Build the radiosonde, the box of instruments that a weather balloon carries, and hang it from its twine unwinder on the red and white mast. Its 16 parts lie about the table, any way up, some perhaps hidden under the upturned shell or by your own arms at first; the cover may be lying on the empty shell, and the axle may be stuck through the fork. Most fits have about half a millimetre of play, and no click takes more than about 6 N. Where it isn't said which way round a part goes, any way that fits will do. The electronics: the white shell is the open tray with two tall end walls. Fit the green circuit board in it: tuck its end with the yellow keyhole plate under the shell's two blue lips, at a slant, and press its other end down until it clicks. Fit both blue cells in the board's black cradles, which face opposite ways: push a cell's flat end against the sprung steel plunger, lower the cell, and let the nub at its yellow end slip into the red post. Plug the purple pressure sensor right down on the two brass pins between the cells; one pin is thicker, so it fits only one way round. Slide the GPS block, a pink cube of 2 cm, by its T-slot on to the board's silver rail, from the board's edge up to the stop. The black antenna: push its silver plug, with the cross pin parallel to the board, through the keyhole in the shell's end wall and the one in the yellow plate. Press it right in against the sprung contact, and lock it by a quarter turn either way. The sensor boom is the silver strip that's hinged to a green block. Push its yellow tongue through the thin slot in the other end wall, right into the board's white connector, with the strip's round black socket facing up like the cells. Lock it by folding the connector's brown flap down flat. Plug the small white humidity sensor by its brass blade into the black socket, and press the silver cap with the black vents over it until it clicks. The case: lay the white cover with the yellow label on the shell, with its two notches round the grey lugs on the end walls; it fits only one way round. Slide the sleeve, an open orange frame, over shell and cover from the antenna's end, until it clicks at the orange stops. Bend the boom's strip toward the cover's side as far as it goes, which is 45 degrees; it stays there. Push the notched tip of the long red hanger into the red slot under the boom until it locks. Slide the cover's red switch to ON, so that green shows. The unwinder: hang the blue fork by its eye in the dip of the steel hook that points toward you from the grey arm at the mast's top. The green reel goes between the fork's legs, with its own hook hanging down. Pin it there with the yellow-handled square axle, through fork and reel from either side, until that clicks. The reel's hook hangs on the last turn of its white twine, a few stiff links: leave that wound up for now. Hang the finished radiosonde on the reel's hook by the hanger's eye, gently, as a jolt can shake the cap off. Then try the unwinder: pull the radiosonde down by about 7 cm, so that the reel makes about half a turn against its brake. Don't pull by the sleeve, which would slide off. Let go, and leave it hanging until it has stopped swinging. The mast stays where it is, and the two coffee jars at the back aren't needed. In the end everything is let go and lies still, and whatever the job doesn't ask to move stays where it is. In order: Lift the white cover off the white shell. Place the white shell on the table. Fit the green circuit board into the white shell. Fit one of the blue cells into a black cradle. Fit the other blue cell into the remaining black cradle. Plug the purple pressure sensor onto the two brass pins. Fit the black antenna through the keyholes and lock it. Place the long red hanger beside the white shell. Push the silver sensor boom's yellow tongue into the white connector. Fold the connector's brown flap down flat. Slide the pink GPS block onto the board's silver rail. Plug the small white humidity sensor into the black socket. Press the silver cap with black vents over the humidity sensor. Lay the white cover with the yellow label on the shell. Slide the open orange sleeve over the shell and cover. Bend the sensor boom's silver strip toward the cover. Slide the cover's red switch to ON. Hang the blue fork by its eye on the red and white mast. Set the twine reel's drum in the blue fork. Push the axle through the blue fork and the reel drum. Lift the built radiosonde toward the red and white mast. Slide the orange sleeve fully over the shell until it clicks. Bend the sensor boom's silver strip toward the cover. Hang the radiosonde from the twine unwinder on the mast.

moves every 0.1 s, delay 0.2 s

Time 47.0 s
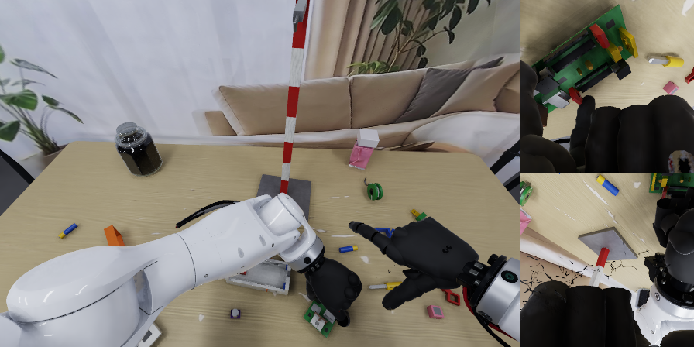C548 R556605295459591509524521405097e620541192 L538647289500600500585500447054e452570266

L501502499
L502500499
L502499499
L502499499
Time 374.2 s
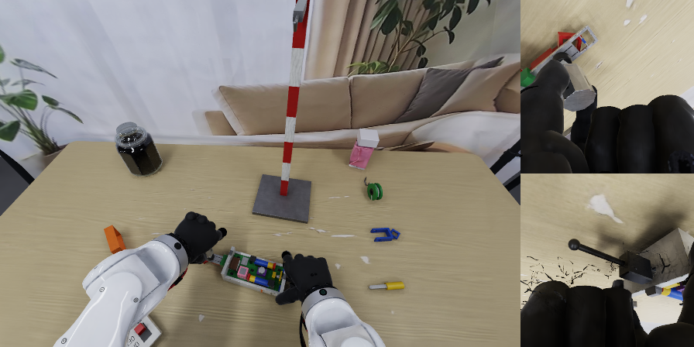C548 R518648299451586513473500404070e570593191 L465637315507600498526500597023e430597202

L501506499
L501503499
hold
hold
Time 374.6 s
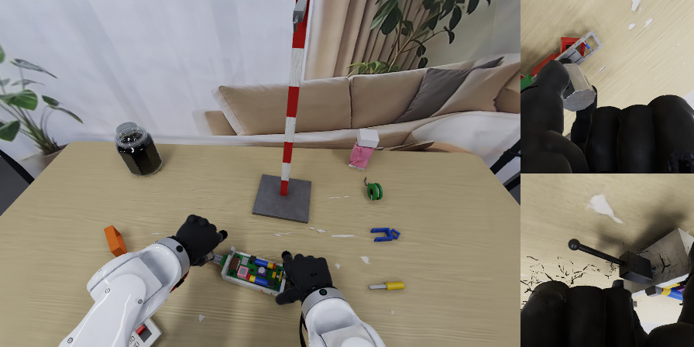C548 R518648299451586513473500404070e570593191 L465639315507600498526500597023e429597202

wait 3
L501501500500502500490
L502503499500504501490
L502503499500504501490
L501503500
L500504500
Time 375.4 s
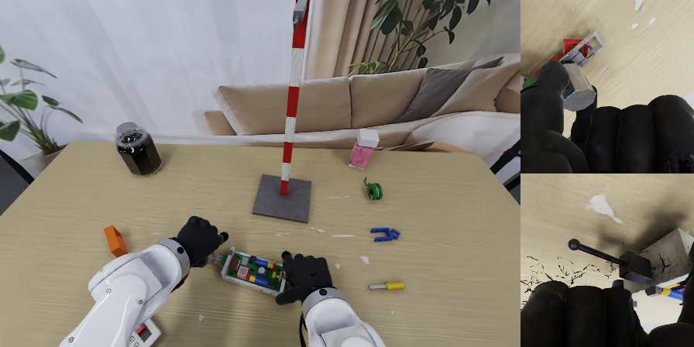C548 R518648299451586513473500404070e570593191 L466640314507600498529500596023e429597203

L500505500
L500504500
L501502500
hold
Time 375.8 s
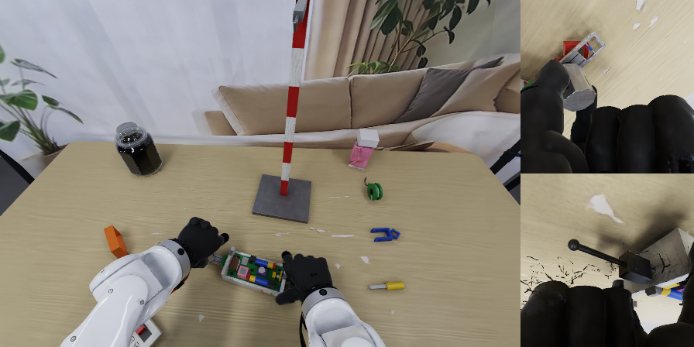C548 R518648299451586513473500404070e570593191 L466642314506600498529500596023e428597203

hold
L501502499
L501504499
L501506500
L501506499
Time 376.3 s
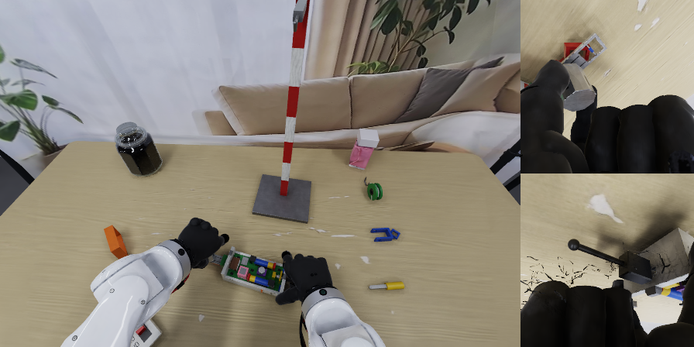C548 R518648299451586513473500404070e570593191 L466642314506600498530500596023e428597203

L500506499
L500508499
L501507498
L500506497
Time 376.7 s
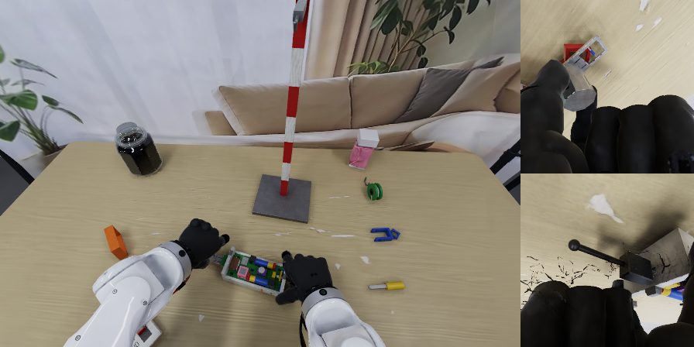C548 R518648299451586514473500404070e570593191 L466643315507600499530499595023e428597203

L500506497
L500506497
L500506497
L500506497
L500506497
L500506497
R500501500500500500514 L500503498498500500514
R500501500500500500508 L500501499498500500510
R501501500500500500522 L498498500499500500518
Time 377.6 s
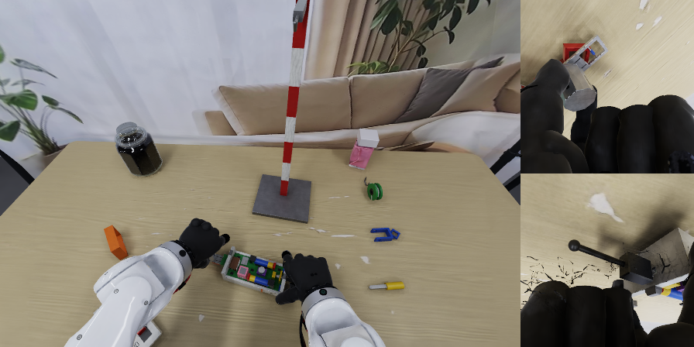C548 R518647299451586514473500404070e570593191 L466643315507600499530499595023e428597203

R502500500500500500514 L496493502500500500510
R503501500500500500508 L495478502500500500540
R504501500 L494467502501500501540
R503500501 L496474503502500501537
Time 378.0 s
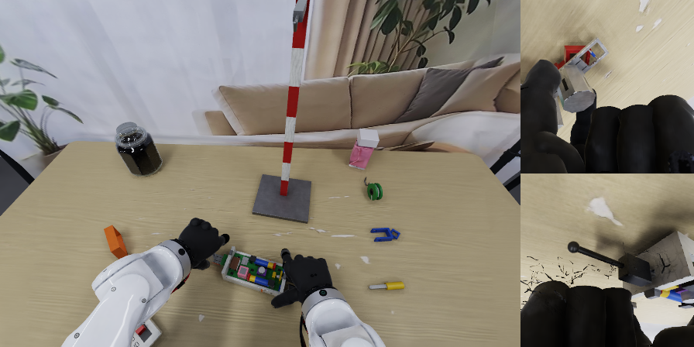C548 R518648298451586513473499404085e570593191 L465642315506600497530501595042e428597204

R504501501 L487482497503504505520
R504501501 L476483491505507509509
R504501500 L475485492505506508500
R504496500 L476490486504506509500
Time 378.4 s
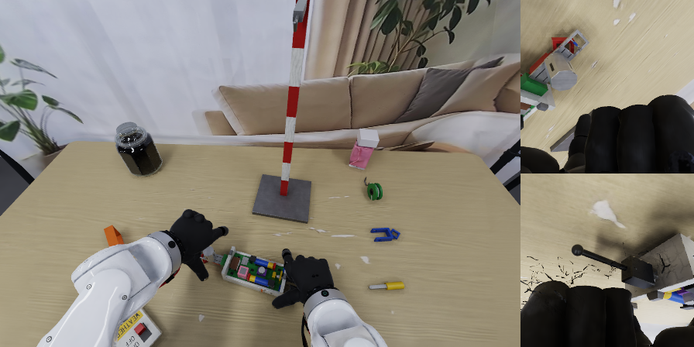C548 R518649298451586513473499404086e571593191 L462633314501600500533500594087e425596202

R506491500 L474492480505507510500
R506489500 L475493479505506509500
R505489500 L476496476504506509500
R505488500 L476498473504506509500
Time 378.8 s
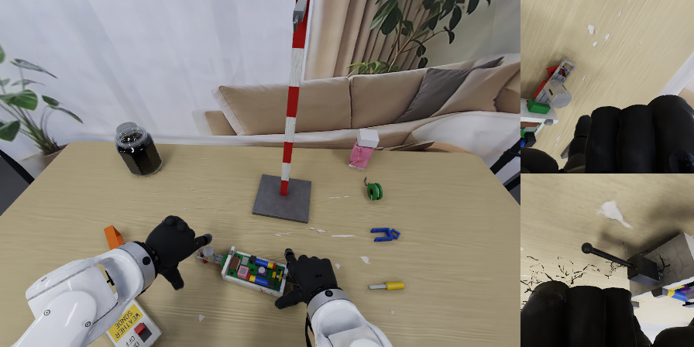C548 R520647298451586513473499404086e572592190 L452629308489599508542498591088e414591196

R506487500 L476499471504506509500
R506486500 L478501469504506509500
R505485500 L479503468503506508500
R504485500 L479505467503505508500
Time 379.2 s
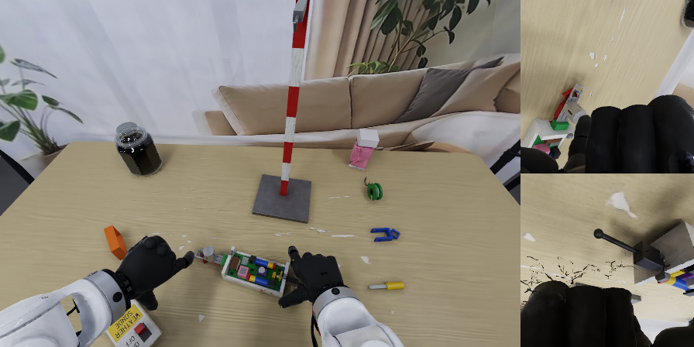C548 R522643298451586513473499404086e574592189 L442628298477596516550497586088e403582185

R503485501 L480505467503505508500
R502485501 L482506465502505507500e483461476
R501485501 L483506468502504506500
R501490501 L489505478501503504500
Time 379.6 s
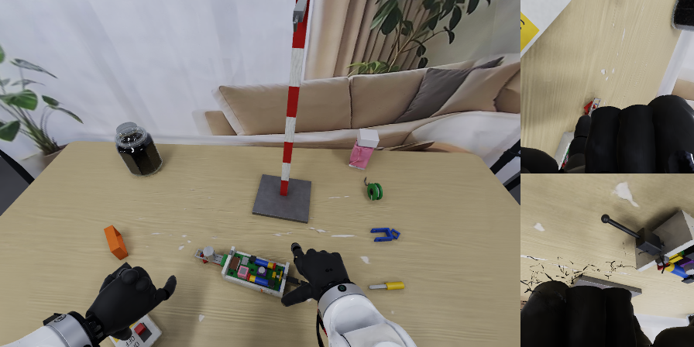C548 R523637297451586513473499404086e575591189 L435629286469592523557499582088e396569174

R502499501 L492504482501502503500
R502506501 L492503484501502503500
R502508501 L493504484500502503500
R501507501 L494503488
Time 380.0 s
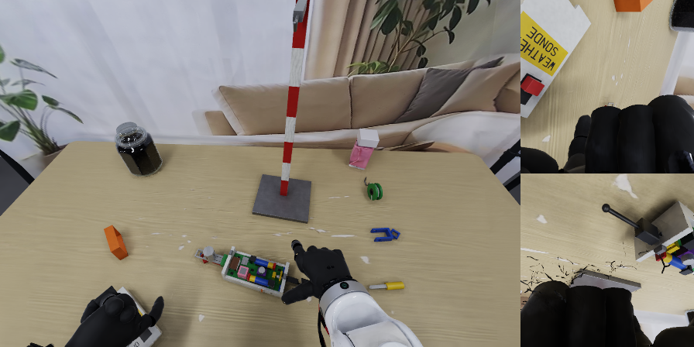C548 R523635297451586513473499404086e575591189 L430631277465590527560500580088e393559168

R500505501 L495502490501501502500
R500504501 L495501492
R500503501 L496502492501501501500
R500503501 L496502493
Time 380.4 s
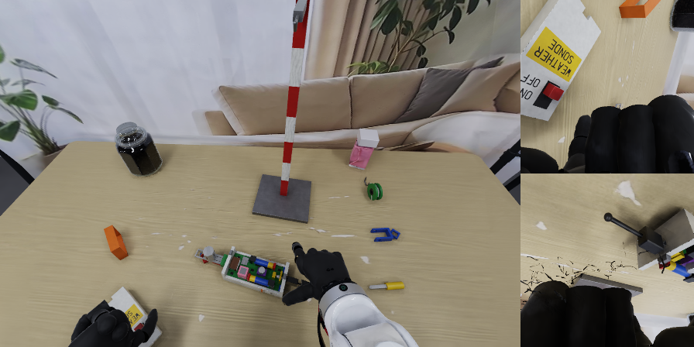C548 R523638297451586513473499404086e575591189 L428632272462588528562501579088e393555165

R500503501 L496503493500501501500
R499503500 L496502494
L497501496
L498500499
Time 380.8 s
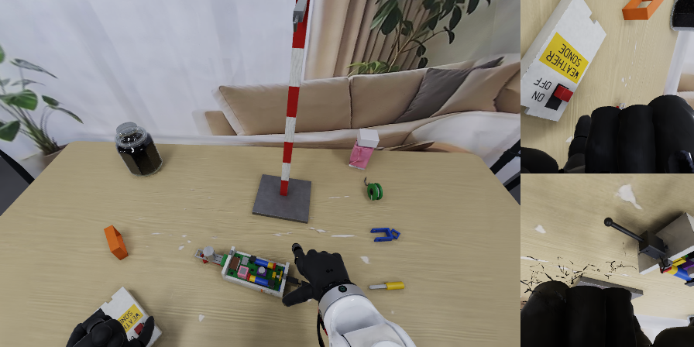C548 R523639297451586513473499404086e575591189 L427633270462588530563501578088e393552164

hold
hold
L500509508501500501500
L500517515
L501514514
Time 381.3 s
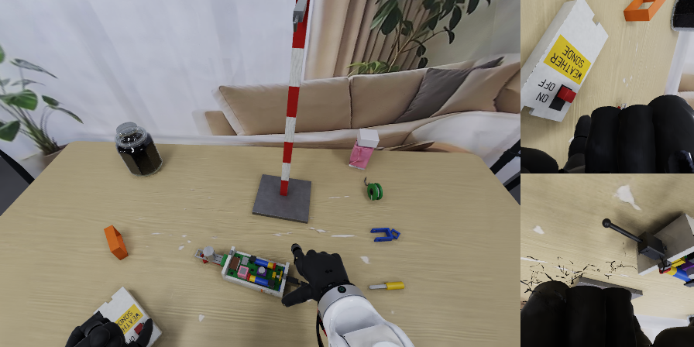C548 R523640297451586513473499404086e575591189 L426634269462587530563501578088e393552164

L501511511501500501500
L500512509
L500512509
L500508508
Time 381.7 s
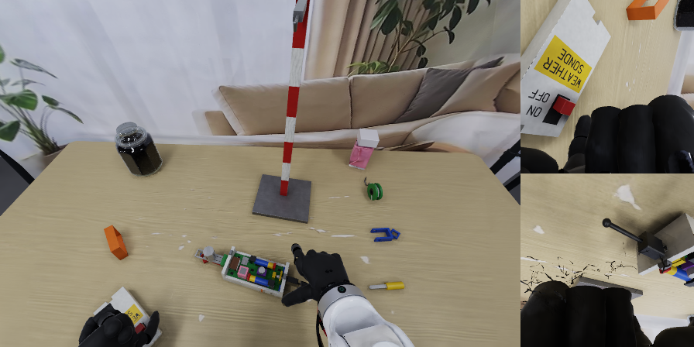C548 R523639297451586513473499404086e575591189 L427639274461587531563501578088e393559168

L501507504501500500485
L501507501501500500485
L501507500500500500493
L502504499
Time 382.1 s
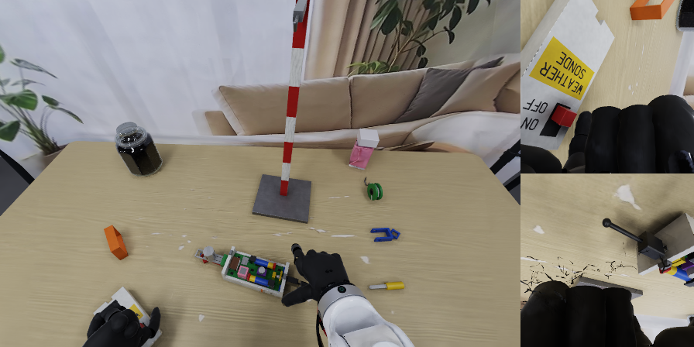C548 R523639297451586513473499404086e575591189 L426643276460586531563501578079e393562170

L504503497
L505503496
L503502497500500500460
L501501499500500500460
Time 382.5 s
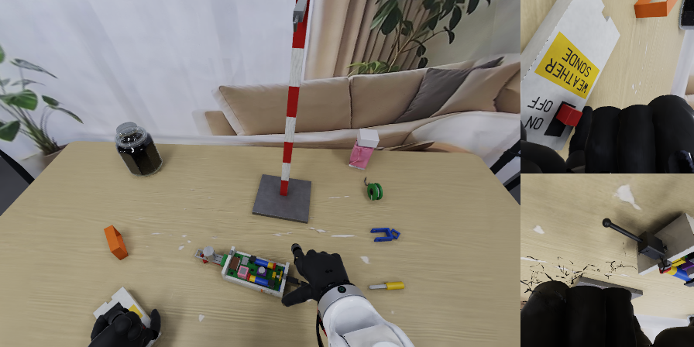C548 R523639297451586513473499404086e575591189 L428644276460586532563501578075e394563170

L500501499500499500460
L500501500500499500460
L500501500500500500460
hold
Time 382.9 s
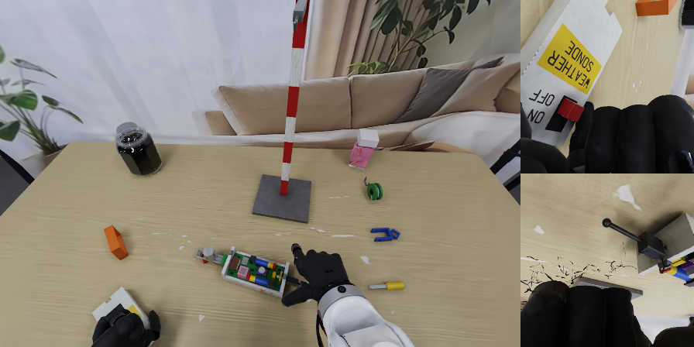C548 R523639297451586513473499404086e575591189 L428645275460586532563500578068e394563170

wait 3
R498490503501494498500 L499486499
R496480505502488495500 L500472499
R495472508504486494500 L510463505502506500490
R494472508504486494500 L519464508503511500490
R494473508504486494500 L526471511504516500490
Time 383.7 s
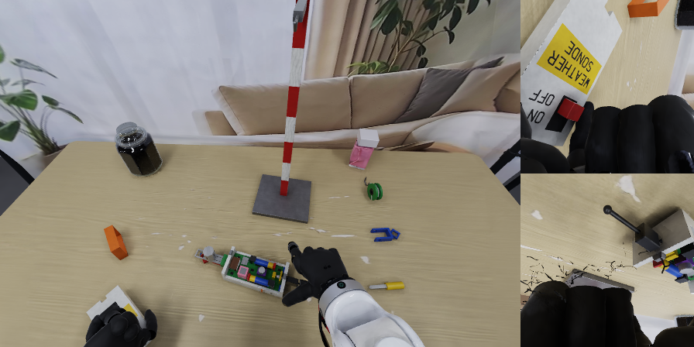C548 R522635298454588509483501401086e578590191 L429638275460586532564501577067e393560169

R495472509504486494500 L529477512504518501490
R497482506502491496500 L517487509503511501490
R497482506502492496500 L520487509503511500490
R495478505502488494500 L527484511504516501490
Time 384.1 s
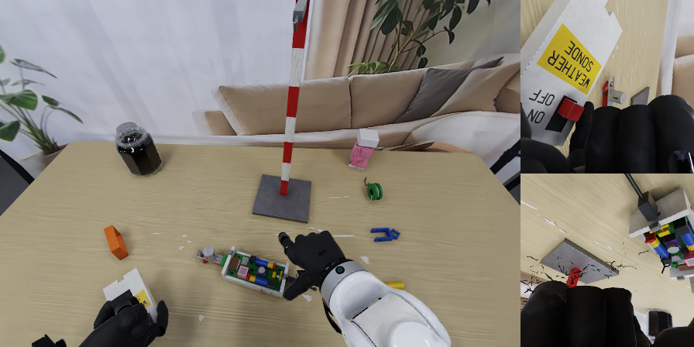C548 R520626300459591505502506400086e584589198 L438628278467584543578499563067e387556174

R497482506503492496500 L519486509504512501490
R497482506503492496500 L519486509503512500490
R495479505503488495500 L526484511503516500490
R497481506503491497500 L519487510503511500490
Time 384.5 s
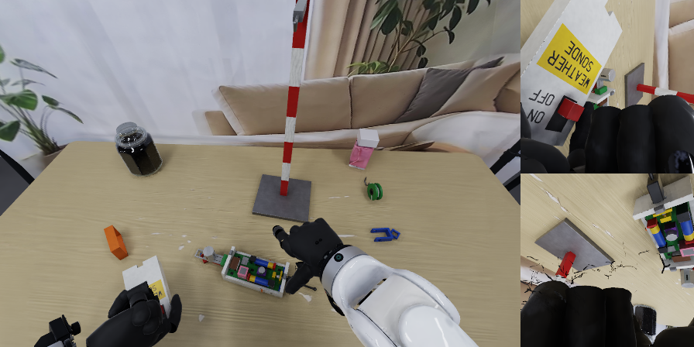C548 R518620302464593503514508401086e586589203 L445624281473582550587497550067e384556179

R498482506503492496500 L519487510504511501490
R497478506502488494500 L526485510504516501490
R498482506502492496500 L518487509503511500490
R499481507503492496500 L518487510503511500490
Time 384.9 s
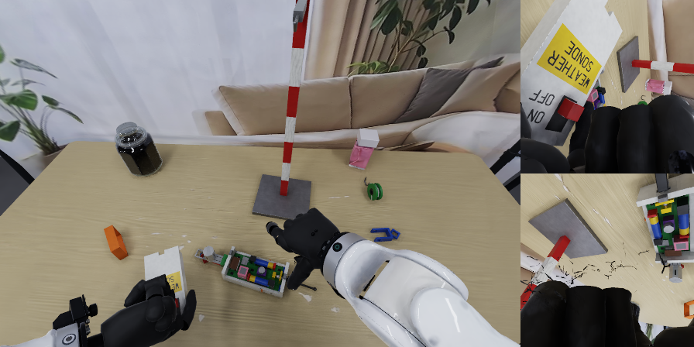C548 R516613303470595499530509405086e589588209 L455619284484580558595497530067e380558188

R496478506503488494500 L526485510504516501490
R498481507503492496500 L518486510504511501490
R497482506503492496500 L518486510503511501490
R496479505503488495500 L526485511503516501490
